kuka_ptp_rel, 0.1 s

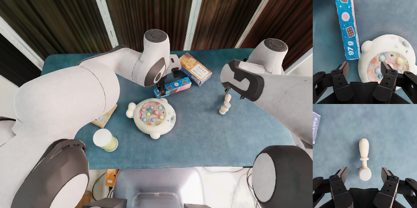R joints -2 22 -9 -113 3 136 -32, 603 -362 138, 0 -2 -100, -43 -90 1, 64. L joints -11 26 -13 -104 6 131 1, 603 3 160, 1 -3 -100, -95 -32 0, 62. Camera 199 -22 869, 41 4 -91, 7 -100 -2

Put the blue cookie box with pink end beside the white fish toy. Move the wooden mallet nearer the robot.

R: PTP_REL {A1 -0.12, A2 0.71, A3 0.09, A4 0.81, A5 -0.33, A6 -0.24, A7 -0.37}
L: PTP_REL {A1 -0.62, A2 1.54, A3 0.28, A4 2.10, A5 0.10, A6 -0.58, A7 -0.63}
L: GRIP(62.0)
